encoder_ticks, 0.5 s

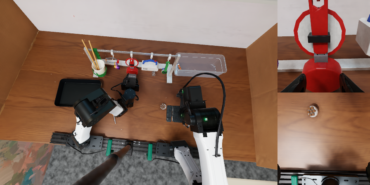R joints 13 57 68 -86 2 9, 165 -224 237, 25 1 -97, 3 -100 0, 94. L joints -45 120 38 72 -45 -6, 398 27 115, 100 2 -9, 1 -100 -3, 36. Camera 17 -44 871, 34 2 -94, 10 -100 1
2192,2697,2819,1069,2069,2150,94,1532,3411,2484,2865,1534,1984,36

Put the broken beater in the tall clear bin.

2192,2697,2819,1069,2069,2150,94,1527,3388,2473,2870,1528,1977,36
